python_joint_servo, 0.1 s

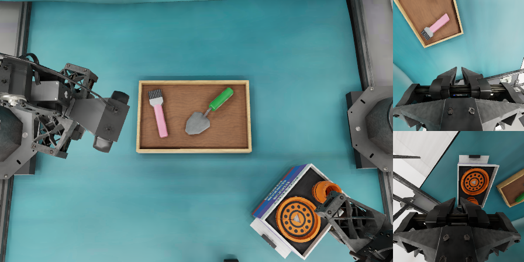R joints 44 -8 29 1 71 -1, -205 -259 155, 0 -2 -100, 70 71 -1, 13. L joints 0 -17 36 0 70 18, 0 212 153, 0 -1 -100, -95 31 0, 12. Camera -128 -3 673, 20 0 -98, -2 -100 0
right.servo_j([0.760, -0.143, 0.499, 0.011, 1.231, -0.017])
right.gripper.move(0.013)
left.servo_j([-0.007, -0.288, 0.633, 0.000, 1.222, 0.318])
left.gripper.move(0.012)

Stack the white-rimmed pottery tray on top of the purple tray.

right.servo_j([0.761, -0.153, 0.486, 0.011, 1.234, -0.016])
right.gripper.move(0.012)
